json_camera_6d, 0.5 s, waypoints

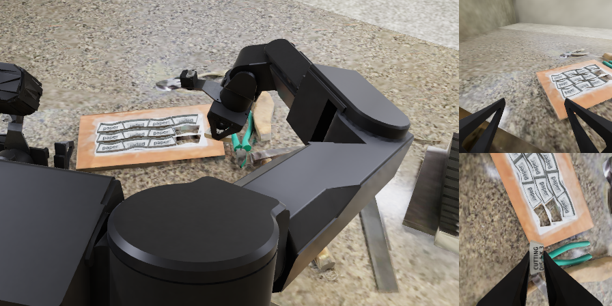R -20 -43 1045, -33 58 75, 27 -70 66, 22. L -349 -19 1026, 20 -42 89, 98 13 -15, 99. Camera 803, 0 -68 -73
{"right": {"position": [-0.020, -0.043, 1.045], "rotation": [-0.905, -0.420, -0.072, 0.272, -0.699, 0.661], "gripper": 0.022}, "left": {"position": [-0.349, -0.019, 1.026], "rotation": [0.054, -0.898, -0.437, 0.979, 0.133, -0.154], "gripper": 0.099}}

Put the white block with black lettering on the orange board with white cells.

{"right": {"position": [-0.032, -0.039, 1.057], "rotation": [-0.898, -0.436, -0.057, 0.298, -0.699, 0.651], "gripper": 0.000}, "left": {"position": [-0.349, -0.019, 1.026], "rotation": [0.053, -0.898, -0.436, 0.979, 0.133, -0.153], "gripper": 0.099}}
